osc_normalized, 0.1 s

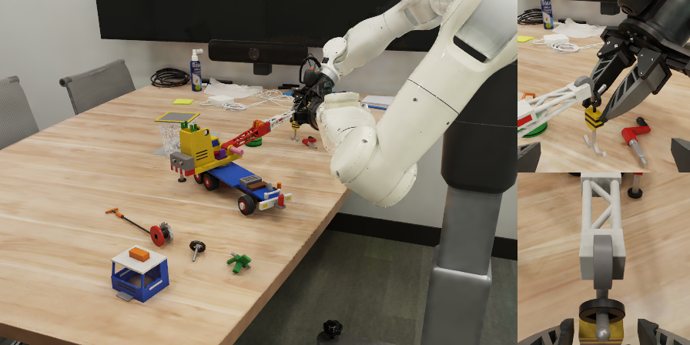R 460 -359 93, 31 70 -64, 92 -39 2, 29. L 384 -236 151, 47 -84 -26, -87 -49 0, 70. Camera 47 1043 529, 33 -86 -38, -93 -36 -1

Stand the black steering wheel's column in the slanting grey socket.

[-0.023, -0.047, 0.044, 0.000, 0.000, 0.000, 0.36, 0.000, 0.000, 0.000, 0.000, 0.000, 0.000, -0.55]
